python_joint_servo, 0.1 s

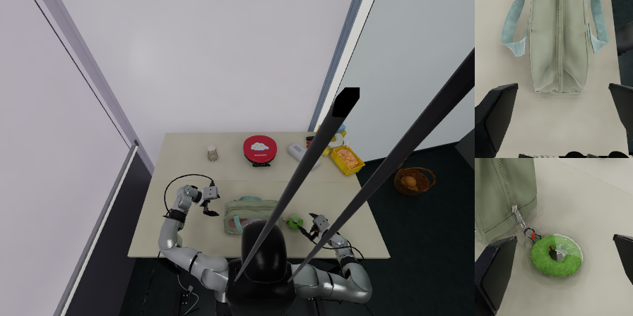R joints 8 -74 13 5 57 -16 36, 269 -234 100, 71 60 -38, 66 -75 6, 80. L joints -64 77 -44 12 -39 15 -83, 290 166 194, 2 -69 -72, -100 -5 2, 80. Camera -115 50 1042, 62 4 -78, 4 -100 -2
right.servo_j([0.144, -1.295, 0.234, 0.093, 0.990, -0.277, 0.634])
right.gripper.move(0.080)
left.servo_j([-1.118, 1.350, -0.774, 0.216, -0.675, 0.267, -1.447])
left.gripper.move(0.080)

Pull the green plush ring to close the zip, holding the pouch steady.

right.servo_j([0.143, -1.296, 0.229, 0.100, 0.993, -0.276, 0.642])
right.gripper.move(0.082)
left.servo_j([-1.117, 1.349, -0.767, 0.223, -0.687, 0.260, -1.449])
left.gripper.move(0.082)
